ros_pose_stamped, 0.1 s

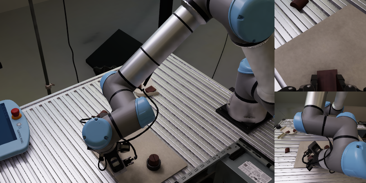R 535 -138 32, -37 -42 -83, -76 65 0, 28. Camera 931 535 891, -47 -63 -62, -80 60 0
pose: {position: {x: 0.5349, y: -0.1378, z: 0.0323}, orientation: {x: 0.398, y: -0.870, z: 0.121, w: 0.266}}
gripper: {position: 0.0276}

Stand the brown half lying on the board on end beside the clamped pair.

pose: {position: {x: 0.5314, y: -0.1373, z: 0.0528}, orientation: {x: 0.402, y: -0.878, z: 0.106, w: 0.238}}
gripper: {position: 0.0004}
